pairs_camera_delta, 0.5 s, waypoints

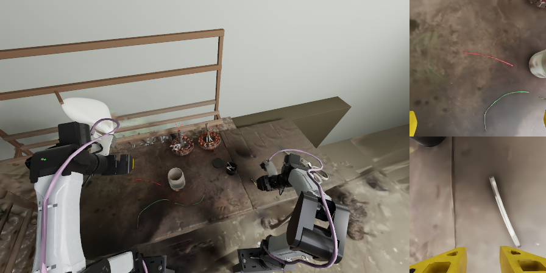R 268 228 795, -39 35 86, 91 0 41, 23. L -322 101 586, -4 20 98, 100 -5 5, 94. Camera 817, 0 -65 -76

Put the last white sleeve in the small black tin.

R: position x=+25 y=+15 z=+4 rotation rx=+18.4 ry=-5.8 rz=-23.1 | L: position x=+0 y=+0 z=+0
